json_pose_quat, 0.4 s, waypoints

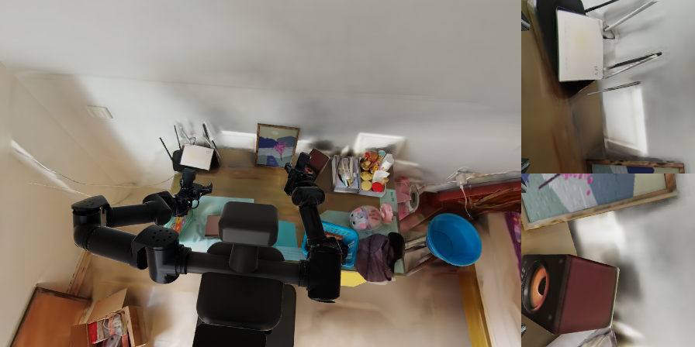R 568 -201 163, 73 -24 -64, -33 -94 -3, 107. L 428 268 204, 81 -11 -57, -14 -99 -2, 107. Camera -147 -42 1446, 46 3 -89, 10 -99 2
{"right": {"position": [0.568, -0.201, 0.163], "rotation": [0.058, 0.892, -0.157, 0.421], "gripper": 0.107}, "left": {"position": [0.428, 0.268, 0.204], "rotation": [0.025, 0.883, -0.069, 0.463], "gripper": 0.107}}

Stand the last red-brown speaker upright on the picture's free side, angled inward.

{"right": {"position": [0.499, -0.110, 0.149], "rotation": [-0.035, 0.890, 0.052, 0.451]}}
